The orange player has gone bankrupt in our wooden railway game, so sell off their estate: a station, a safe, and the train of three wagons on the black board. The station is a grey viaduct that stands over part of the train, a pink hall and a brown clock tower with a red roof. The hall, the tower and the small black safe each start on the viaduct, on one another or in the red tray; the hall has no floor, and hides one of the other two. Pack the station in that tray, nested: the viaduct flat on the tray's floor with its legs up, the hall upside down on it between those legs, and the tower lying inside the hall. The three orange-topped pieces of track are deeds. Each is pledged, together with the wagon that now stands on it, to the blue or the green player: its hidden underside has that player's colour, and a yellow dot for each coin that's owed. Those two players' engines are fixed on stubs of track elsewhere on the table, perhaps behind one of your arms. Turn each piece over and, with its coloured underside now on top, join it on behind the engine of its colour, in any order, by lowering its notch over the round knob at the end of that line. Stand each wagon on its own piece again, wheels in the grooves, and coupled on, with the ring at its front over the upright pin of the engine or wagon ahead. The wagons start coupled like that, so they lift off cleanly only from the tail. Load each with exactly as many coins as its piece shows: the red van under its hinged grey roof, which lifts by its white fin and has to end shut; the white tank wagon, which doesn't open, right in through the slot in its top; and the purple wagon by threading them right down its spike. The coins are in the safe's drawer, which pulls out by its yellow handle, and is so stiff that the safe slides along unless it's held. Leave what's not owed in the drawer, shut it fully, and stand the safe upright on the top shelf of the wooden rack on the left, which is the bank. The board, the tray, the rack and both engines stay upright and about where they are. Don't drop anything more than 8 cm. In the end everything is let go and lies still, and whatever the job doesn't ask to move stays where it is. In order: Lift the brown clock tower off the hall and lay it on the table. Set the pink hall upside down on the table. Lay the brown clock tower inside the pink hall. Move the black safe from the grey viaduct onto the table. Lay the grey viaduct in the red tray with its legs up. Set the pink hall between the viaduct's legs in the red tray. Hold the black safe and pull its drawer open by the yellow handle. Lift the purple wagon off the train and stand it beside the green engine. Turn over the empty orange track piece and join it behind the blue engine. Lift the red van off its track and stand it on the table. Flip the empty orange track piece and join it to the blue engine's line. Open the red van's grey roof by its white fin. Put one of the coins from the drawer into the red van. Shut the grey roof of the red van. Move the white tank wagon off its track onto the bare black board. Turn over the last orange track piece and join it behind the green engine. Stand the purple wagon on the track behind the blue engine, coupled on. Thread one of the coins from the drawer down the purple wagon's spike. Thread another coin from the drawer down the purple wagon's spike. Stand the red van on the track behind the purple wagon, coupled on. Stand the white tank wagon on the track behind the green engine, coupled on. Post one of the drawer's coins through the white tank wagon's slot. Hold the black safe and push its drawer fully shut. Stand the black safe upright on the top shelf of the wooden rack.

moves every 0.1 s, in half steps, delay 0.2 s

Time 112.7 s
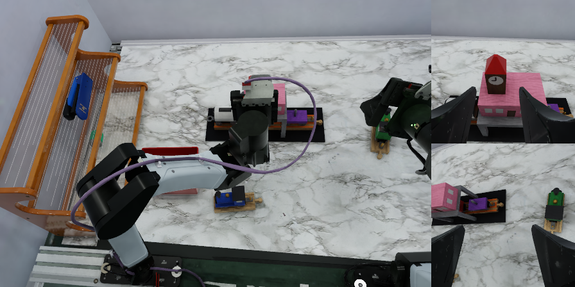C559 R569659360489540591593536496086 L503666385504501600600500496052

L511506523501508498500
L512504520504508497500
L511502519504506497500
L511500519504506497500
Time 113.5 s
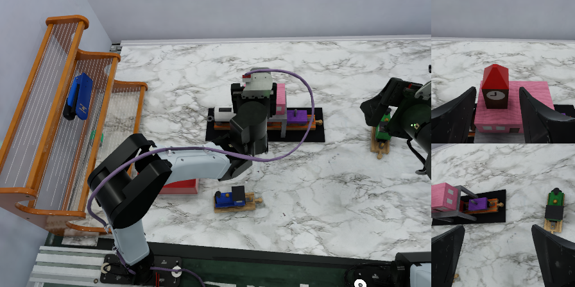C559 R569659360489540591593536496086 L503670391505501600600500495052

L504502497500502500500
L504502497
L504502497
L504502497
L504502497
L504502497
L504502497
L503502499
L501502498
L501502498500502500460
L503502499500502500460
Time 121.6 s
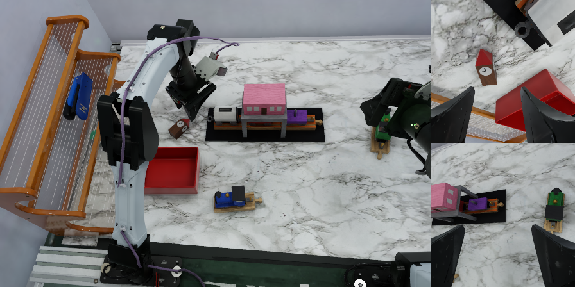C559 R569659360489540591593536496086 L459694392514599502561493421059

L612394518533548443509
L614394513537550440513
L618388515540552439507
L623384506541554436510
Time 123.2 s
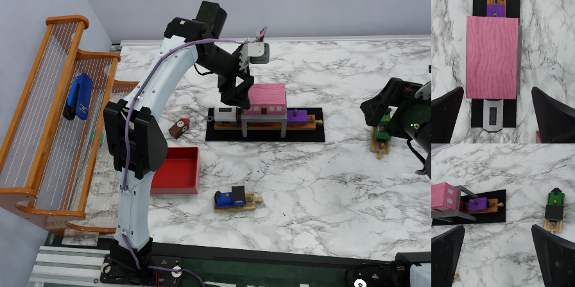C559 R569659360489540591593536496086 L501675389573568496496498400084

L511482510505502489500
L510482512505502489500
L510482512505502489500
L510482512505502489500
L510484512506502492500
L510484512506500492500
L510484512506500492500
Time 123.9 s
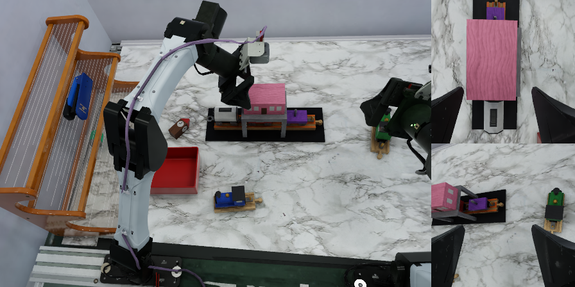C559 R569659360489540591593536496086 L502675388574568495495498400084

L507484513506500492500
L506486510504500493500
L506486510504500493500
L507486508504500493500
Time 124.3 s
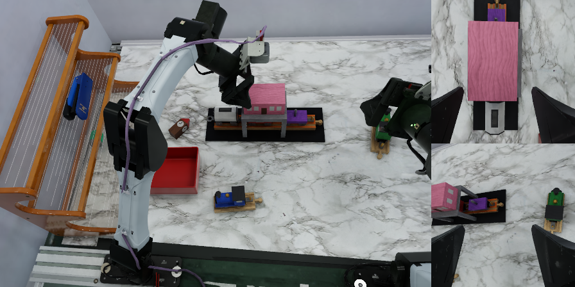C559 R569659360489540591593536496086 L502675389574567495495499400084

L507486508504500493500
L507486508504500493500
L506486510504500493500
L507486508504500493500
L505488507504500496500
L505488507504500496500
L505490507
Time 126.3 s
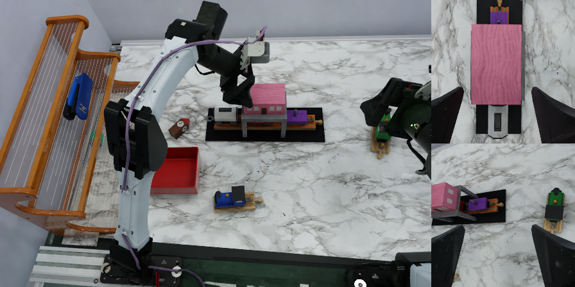C559 R569659360489540591593536496086 L503677390575566496494500400084

L520510501
L515514501
L514514498
L514512498
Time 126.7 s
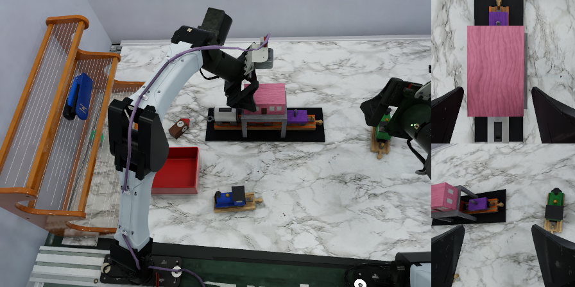C559 R569659360489540591593536496086 L505681390575566495493501400084

L513512497
L510506498
L505502498
L502494501
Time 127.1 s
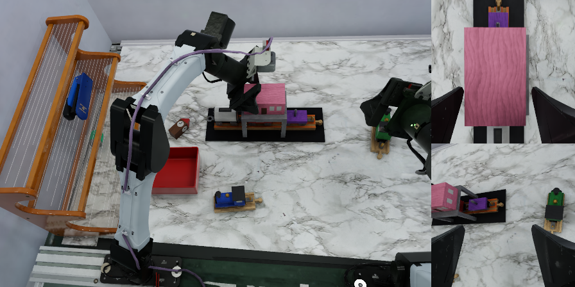C559 R569659360489540591593536496086 L507683390576565495493501400084

L501492503
L499492502
L499492502
L499492502
L499492502
L499492502
L499492502
L499492502
L500494500
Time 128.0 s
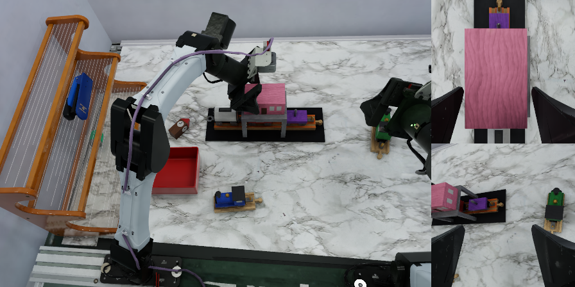C559 R569659360489540591593536496086 L507683390576565496493501400085

hold
hold
hold
L500502500500500500460
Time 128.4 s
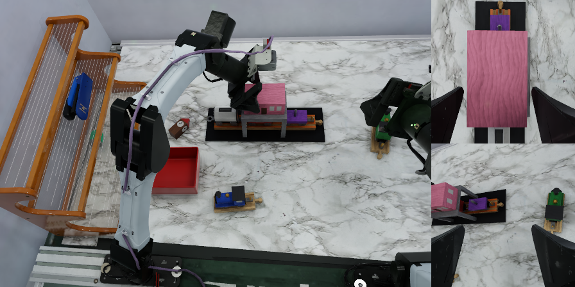C559 R569659360489540591593536496086 L507682390576565496494501400085

L500502500500500500460
L500500500500500500460
L499500502500500500460
L499500502500500500460
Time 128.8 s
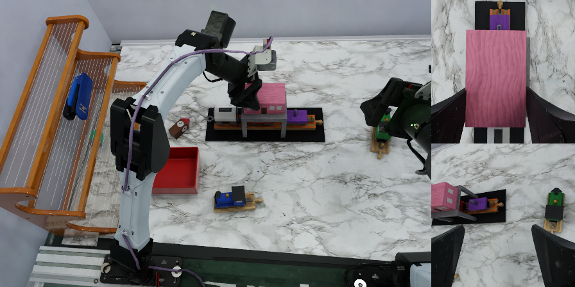C559 R569659360489540591593536496086 L507682390576565496494501400066

L499500502500500500460
L495494502500498504490
L491488504500496509490
L494458504501498507490
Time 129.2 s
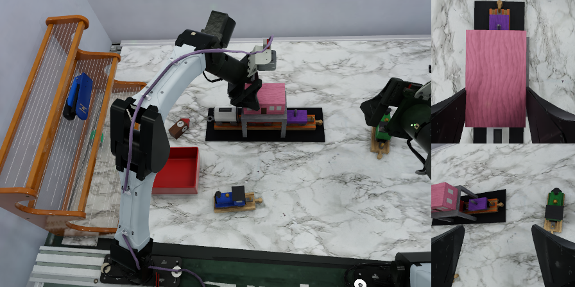C559 R569659360489540591593536496086 L507682390576565496494500400066

L494438504499498506490
R478482525511486496500 L486430497483484503490
R458464548519472494500 L475430492465468498490
R434448579532458489500 L462446487442448495490
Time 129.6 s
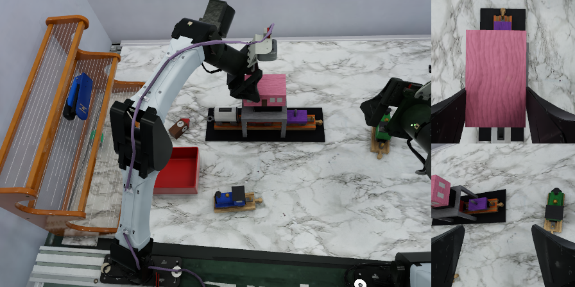C559 R569659360488540591593536496086 L508671391576564498495503400066

R413426597546446485500 L454458490426432492490
R389400610565434481500 L454468495413422490490
R375384614581426478500 L459464493410420488490
R366384605590422476500 L469452491411420486490
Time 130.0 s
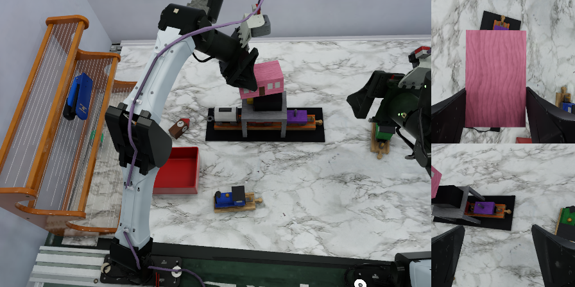C559 R559659372472534590593532517086 L502664391577564502523475406066

R362388592598422473500 L474444489412420483490
R362398569603424473500 L474440494412420483490
R362406552607426473500 L475438496413420481490
R367422529612428473500 L477438506414422479490
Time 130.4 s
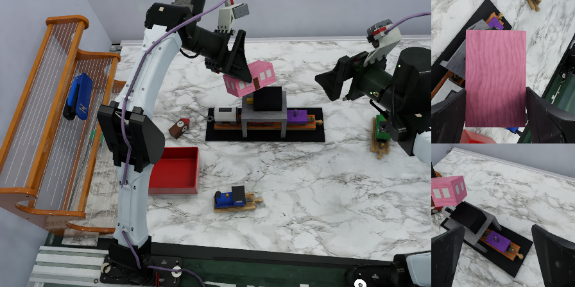C559 R541653388443510581582511556086 L497662392577563505554439442066

R370438513614432474500 L475442510415422477490
R377458492615436475500 L477448515413422477490
R381474478615438477500 L475452519414422475490
R393484468608446481500 L475454523419424475490
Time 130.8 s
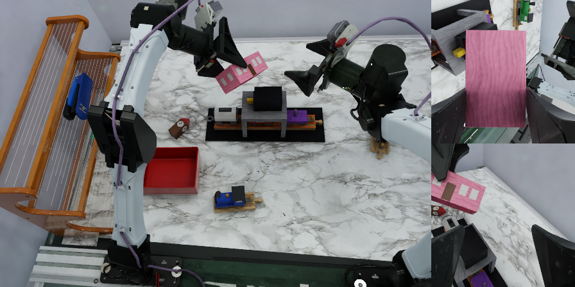C559 R523653394419489557558474577086 L492658394578562509562422497066

R402490464601452486500 L473458527423428475490
R415482482573470492500 L476462526437438475490
R425474502547486497500 L479466523446446478490
R451470509527496500500 L488470514469464482490
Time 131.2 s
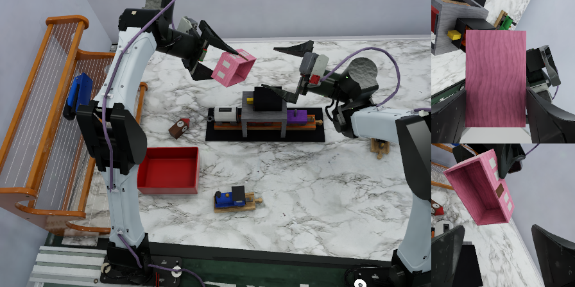C559 R508658391406478528535439571086 L487657398579560513547427550066

R471474508515500501500 L496466507487480487490
R491490504506500501500 L501466503500492491490
R496494503 L503470499507496495490
R496494503 L502472496509500496490
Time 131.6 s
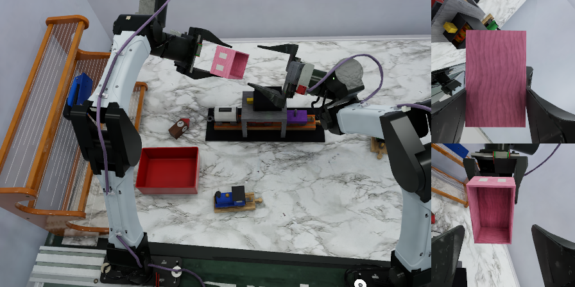C559 R503654391406476522533431564086 L486657400580558515534436569066

R496498503 L502472496511500496490
R496498503 L500472496511500496490
R496498503 L501474494511500496490
R496498503 L500474496513502497490
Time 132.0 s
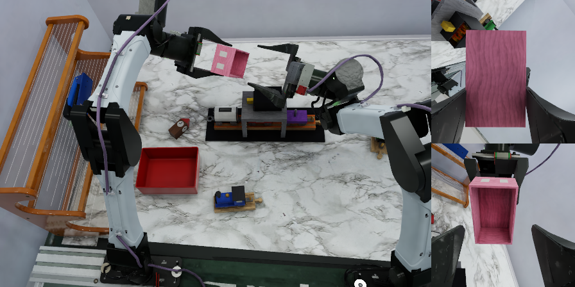C559 R503654391406475522533430564086 L486656400580558515533436570066

R496498503 L501474494513502497490
R496498503 L499474493513502497490
R496498503 L501474494511502496490
R496498503 L499474493511502496490
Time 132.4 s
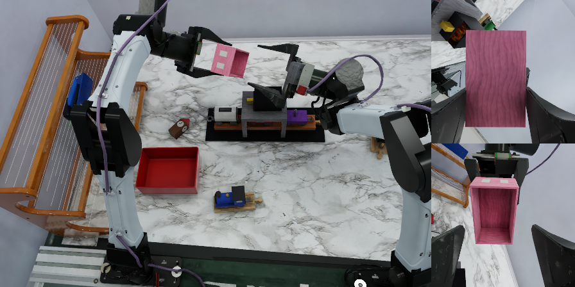C559 R503653391406475522533430564086 L486656400580558515533436570066

R496500503 L501474494513502497490
R496498503 L501474494513502497490
L501474494513502497490
L499474493513502497490
L499474493513502497490
L499476493511502496490
L501484494508502497490
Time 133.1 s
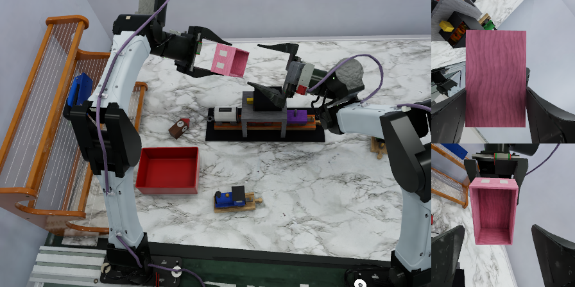C559 R502653391406475522533430563086 L486655400580558516533435569066

L500490496505502498490
R501502503 L500490496
L500490496
L500490496
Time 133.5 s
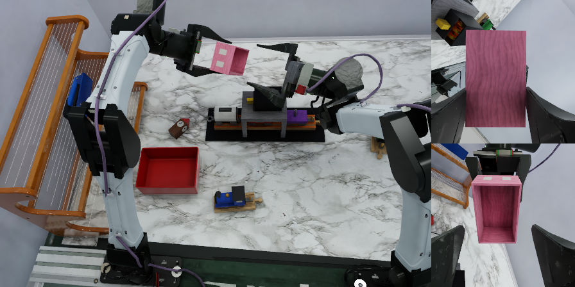C559 R502653391405475521533430564086 L486654400580557517533434568066

L500490496
R487506513496502503500 L501504498500500500490
R471510526491502504500 L502516501495500502490
R472510524491502504500 L502516501495500502490
R469510522492502503500 L502516501
R471506517496502500500 L499514502
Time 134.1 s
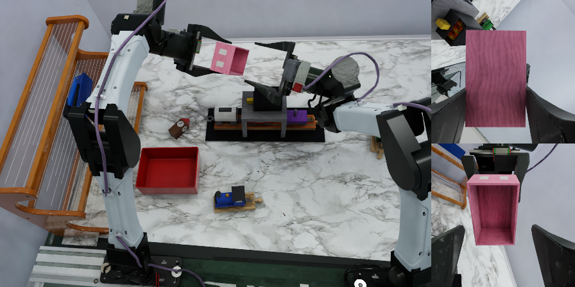C559 R499654394406474522534431564086 L486654400580557517533434568066

R476498517 L499514502
R475500514 L499514502
R479504510 L501514503
R481506511 L501514503
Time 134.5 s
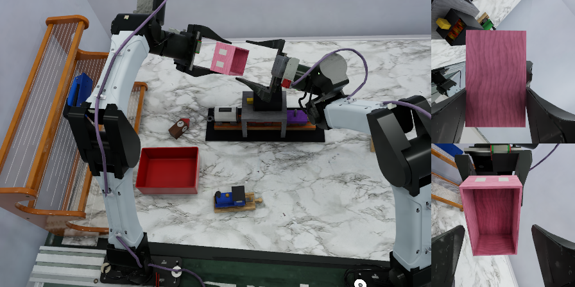C559 R495653396406474523535432565086 L486654400580557516533435568066

R482506509 L499514502
R482504509 L498514504
R487504507 L498514504
R494502504 L501514503
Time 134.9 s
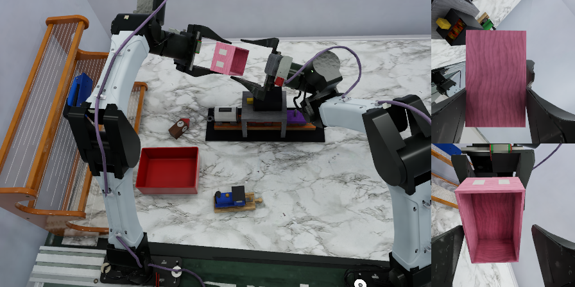C559 R492654398406474524535432565086 L486654400580557516533435568066

L501514503
R502500496502498501500 L501514503
R502500492 L498514504
R502500492 L498514504
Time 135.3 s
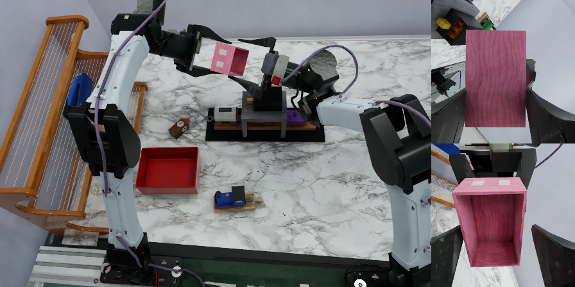C559 R491654398406475524535433565086 L486654400580557516533435568066

R502500492 L500514504
R502500492 L501514503
R502500492 L501514503
R502500492 L501514503
R502500492 L500514504
R501502494 L498514504
R501506494 L498514504
R501508494 L501514503
R501508494 L501514503
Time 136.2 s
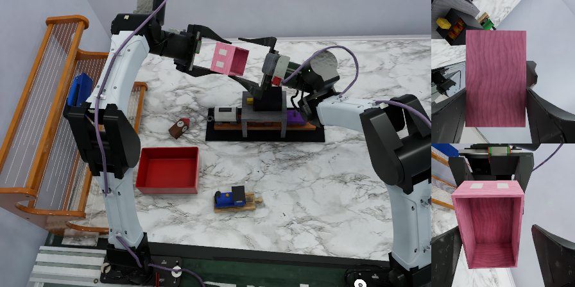C559 R491653398407473524536432564086 L486654400580557516533435568066

R501510494 L501514503
R500510496 L500514504
R500510496 L498514504
R501506498498498499500 L498514504
R500502500500500500500 L501514503
R500502500500500500460 L501514503
R500502500500500500460 L501514503
R502500501500502500460 L499516502
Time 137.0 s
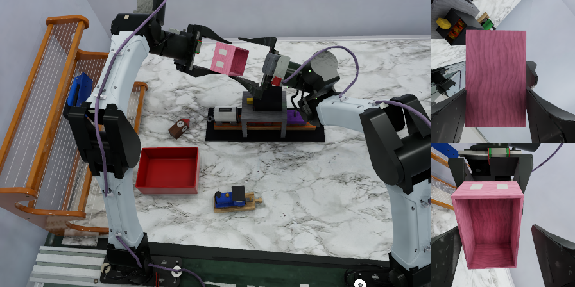C559 R491653398406473523535431564075 L486654400581557517532435568066

R504494504502504501460 L498518499495500502490
R504496504502504501460 L498518499495500502490
R504496504502504501460 L498518499495500502490
R504496504 L498518499495500502490
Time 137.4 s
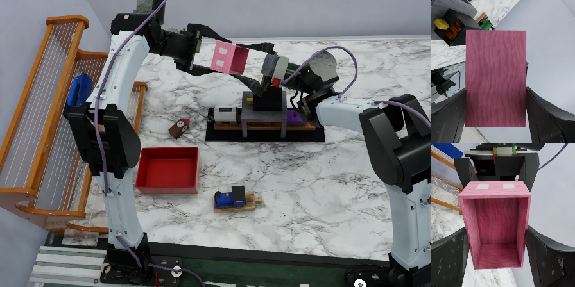C559 R491654397406474522534432564066 L486654400581557517532434568066

R504496504 L498518499495500502490
R504496504 L500518500495500502490
R504496504 L501518498495500502490
R504496504 L501516498495500502490
R504494504 L498516499495500502490
R504494504 L498516499
R505494503 L498516499495500502490
R505494503 L500516500495500502490
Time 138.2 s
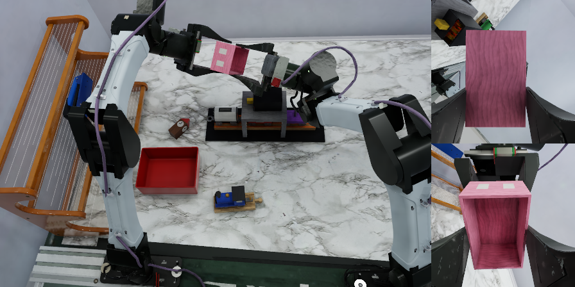C559 R491654397406474522534432565066 L486654400581557517532434568066

R505494503 L500516500495500502490
R504494504 L501516498495500502490
R504494504 L500516500495500502490
R505494503 L500516500495500502490
R504494504 L500508500497500501490
R504494504 L500500500500500500490
R504494504 L500500500500500500520
R505494503 L500502500500500500520
R504494504 L500502500500500500519
R502496496
R499498493
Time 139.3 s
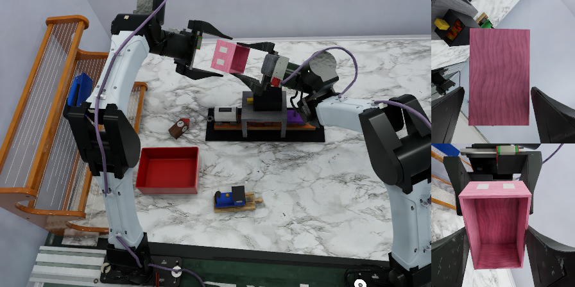C559 R491653399407473525537432563066 L486654400581557517532434568084

R498500490498494499490
R498500490499492497490
R498500490499492497490 L477490502
R498498490498492499490 L452480503
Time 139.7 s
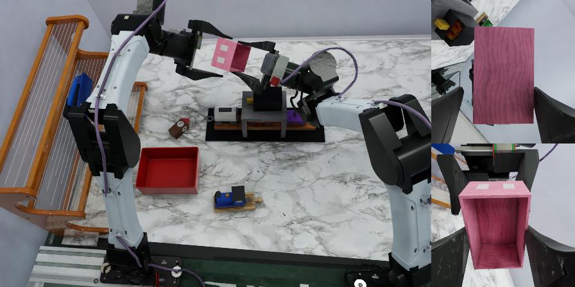C559 R491653399407473526538431562066 L486654400581557517532434568084

R498498490498492499490 L431472503
R498498490498494499490 L416468507
R509458491508498502490 L441482502
R521416490518502505490 L472496493500506500500
R530366481529504505490 L497506487497508501500
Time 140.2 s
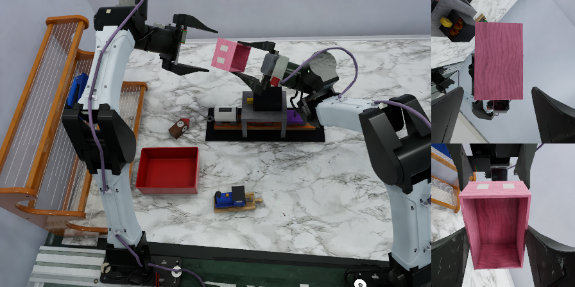C559 R491653399407473526538432562066 L475649403580556520530433568084

R537320471541504507490 L509504491500508500500
R540282460549504509490 L507502495
R543268459554504509490 L508500497
R546280449550504507490 L507500499
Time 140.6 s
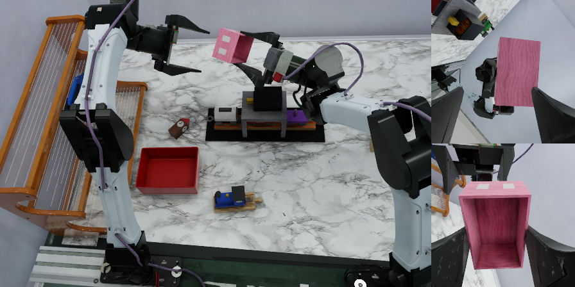C559 R495637398409467526542425551066 L473650401580557518531435570084

R545298442543506504490 L507500499
R545312433538506501490 L507498499
R544316426536508500490 L507500499
R544316417533508501490 L507500499
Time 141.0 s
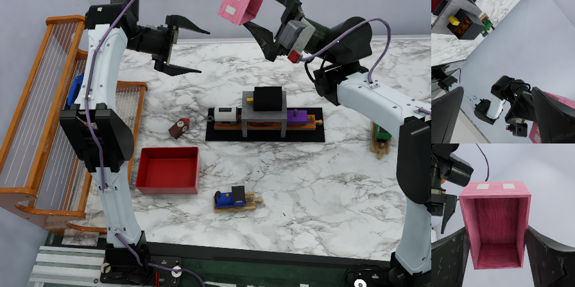C559 R502606393413456522549417528066 L473650401580557518531435570084

R546322409530508499490 L507500499
R543332401523510498490 L507500499
R541340395517510497490 L507500499
R540358386498514490490 L506500501
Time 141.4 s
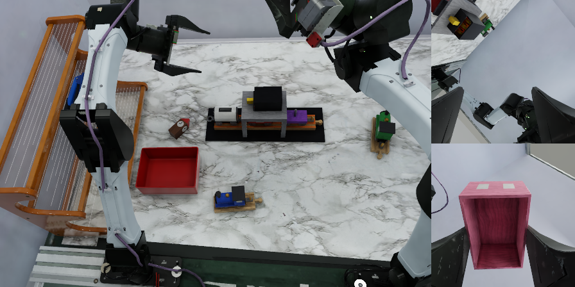C559 R509579381415450517552415509066 L474650401580557518531435569084

R534372378483516485490 L504498502
R507462405448516469490
R485548436420514455490
R455664495396510441490
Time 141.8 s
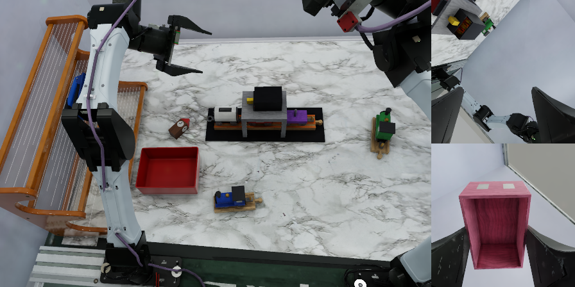C559 R516553361416450522552414500066 L474650401581557517532434568084

R430748545379508430490
R422794557376506426490
R428800540383504425490
R447778507396502432490
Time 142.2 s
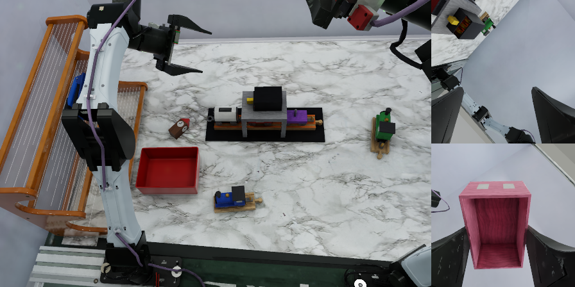C559 R510569359411482541533412534066 L474649401581557517532434568084

R462740478407498440490
R470712458418498445490
R472698453423496448490
R472704448423498448490
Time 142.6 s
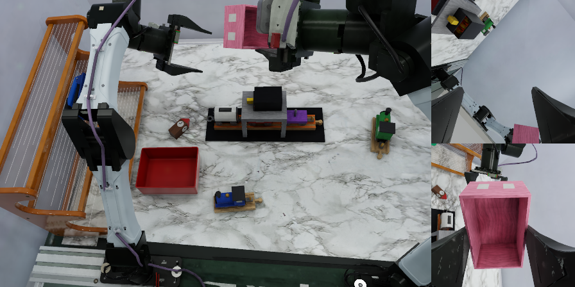C559 R503609362416533542509431572066 L474650401581557517532434568084

R472710448422500445490
R472708448426504447490
R472706448429506446490
R467698454435510452490
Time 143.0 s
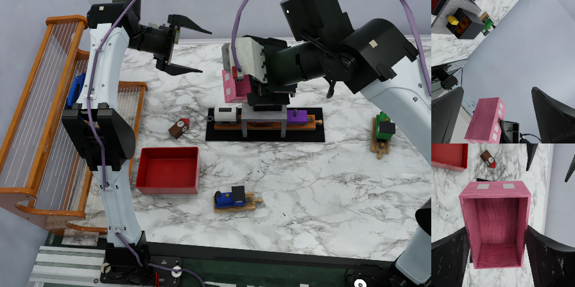C559 R499639358431567527493457590066 L474650401581557517532434568084

R466696461440514454490
R456692471450518461490
R449688481458522468490
R442680491467524477490
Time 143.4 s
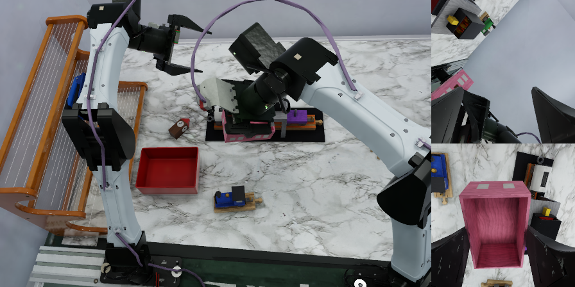C559 R495668356454588512491482598066 L474650401581557517532434568084

R433674500476528486490
R442648500482524495490
R453626496487520500490
R464588491488514505490
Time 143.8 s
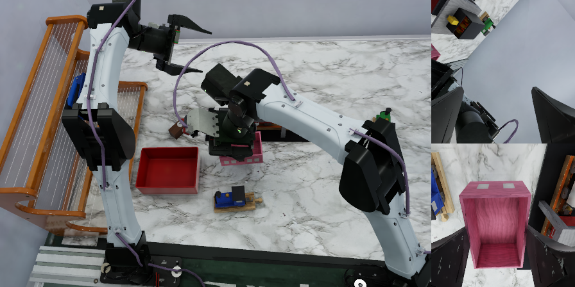C559 R488696357469595506499493600066 L474650401581557517532434568084

R470562489489508508490
R474536485490506511490
R479524480488502510490
R482514478487502509490
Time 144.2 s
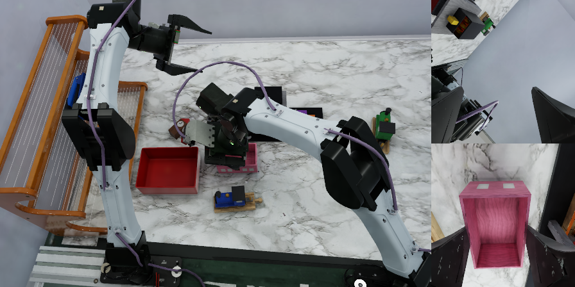C559 R486707359470595509504492600066 L474650401581557517532434568084

R481504479488500510490
R481504479488500510490
R482504478487500509490
R486506475486500506490
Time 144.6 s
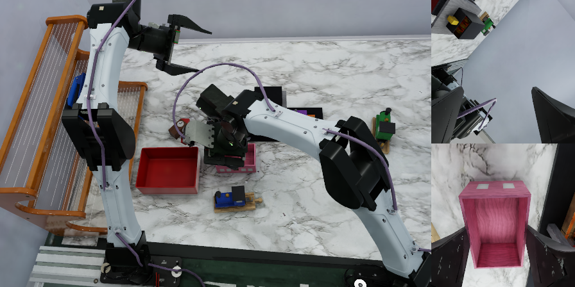C559 R486707360469595510505491599066 L474650401581557517532434568084

R487506473486500506490
R487506473486500506490
R487506473486500506490
R487506473486500506490
R487506473486500506490
R488506474486500506490
R489506477487498504490
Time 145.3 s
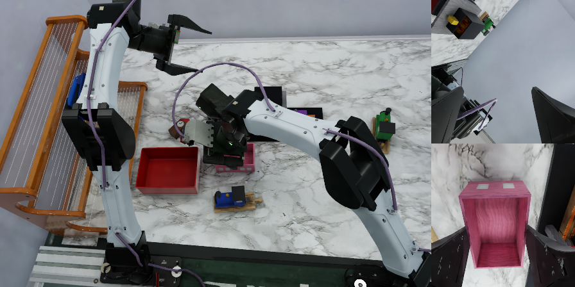C559 R485707360469594510505491599066 L474650401581557517532434568084

R492506480489498504490
R495504484490498502490
R496506485492498503490
R496506487493498501490
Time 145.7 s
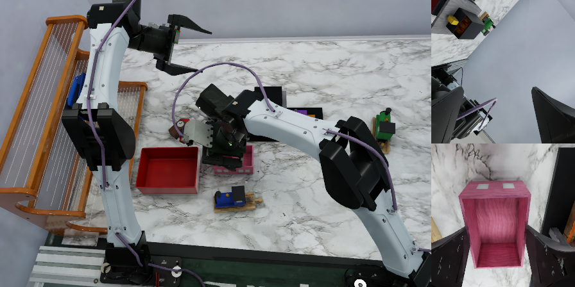C559 R484707359467594508506494600066 L474650401581557517532434568084

R496506487493498501490
R497504487493498501490
R497506487493498501490
R497504487493498501490
R497506487493498501490
R497506487493498501490
R497506487493498501490
R497506487493498501490
R499504493496498500490
R503502499500500500490
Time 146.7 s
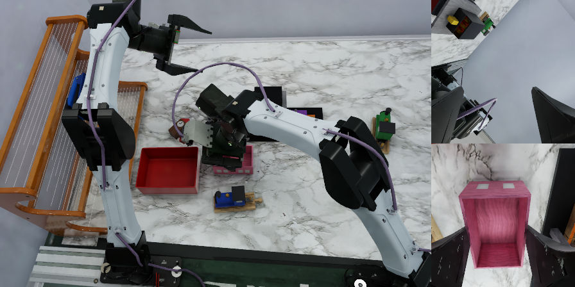C559 R484707358466594507506494600066 L474650401581557517532434568084

R504500502501500498519
R504500502501500498519
R504500502501500498518
hold
